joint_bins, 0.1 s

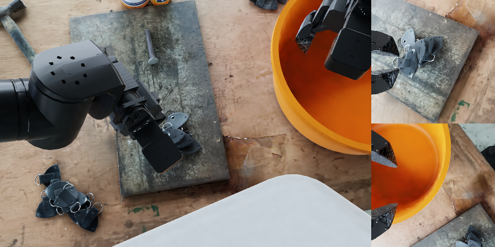R joints -77 -66 75 -108 7 -15 92, 420 -281 213, 0 0 -100, 56 83 0, 67. L joints 83 148 58 -111 -1 17 -52, 393 44 68, 5 -12 -99, -43 89 -13, 20. Camera 144 12 839, 30 -5 -95, -17 -99 0

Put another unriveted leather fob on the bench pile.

128 128 128 128 128 128 128 182 125 129 128 133 134 127 117 0
